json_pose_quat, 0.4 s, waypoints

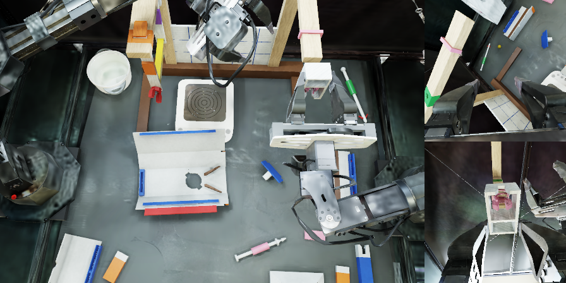R 107 -130 379, 100 2 1, -2 100 -1, 40. L 203 -41 334, -9 -73 -67, -56 60 -58, 57. Camera -183 23 836, 36 2 -93, 5 -100 0
{"right": {"position": [0.107, -0.130, 0.379], "rotation": [0.711, -0.012, 0.703, 0.005], "gripper": 0.040}, "left": {"position": [0.203, -0.041, 0.334], "rotation": [0.157, 0.252, -0.880, 0.372], "gripper": 0.057}}

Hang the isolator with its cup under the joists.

{"right": {"position": [0.108, -0.128, 0.377], "rotation": [0.714, 0.000, 0.701, 0.010], "gripper": 0.026}, "left": {"rotation": [0.157, 0.251, -0.880, 0.371], "gripper": 0.058}}
